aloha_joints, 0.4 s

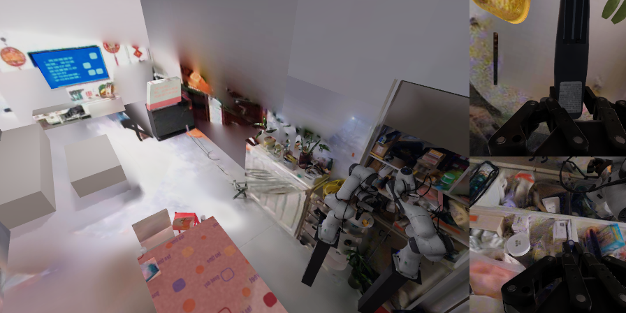R joints -9 -65 39 -136 16 103 34, 287 -82 473, 46 -21 -87, 33 94 -5, 9. L joints -27 16 -5 -147 11 163 -34, 367 65 12, 1 2 -100, 18 98 3, 42. Camera -1488 495 1805, 70 38 -61, 48 -88 0
[-0.476, 0.279, -0.084, -2.572, 0.192, 2.838, -0.586, 0.47, -0.166, -1.136, 0.687, -2.379, 0.282, 1.797, 0.601, 0.10]

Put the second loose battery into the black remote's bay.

[-0.476, 0.297, -0.084, -2.566, 0.193, 2.844, -0.586, 0.01, -0.042, -1.288, 0.687, -2.611, 0.355, 1.875, 0.619, 0.00]
